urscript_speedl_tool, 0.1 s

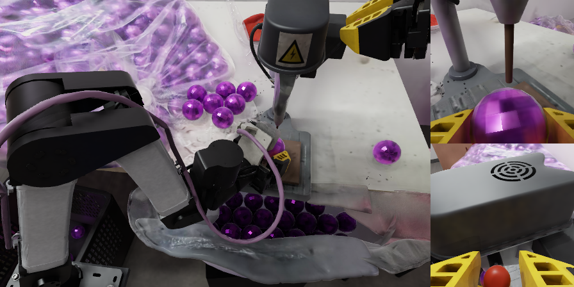R 176 227 368, -82 35 45, 49 4 87, 31. L 90 488 360, 69 22 69, 70 0 -71, 52. Camera 550, -4 79 61, 100 5 0

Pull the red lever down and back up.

speedl(in_tool([0.000, 0.000, 0.000, 0.00, 0.00, 0.00]), a=5) # right
rq_move(197) # right
speedl(in_tool([0.000, 0.000, 0.000, 0.00, 0.00, 0.00]), a=5) # left
rq_move(127) # left
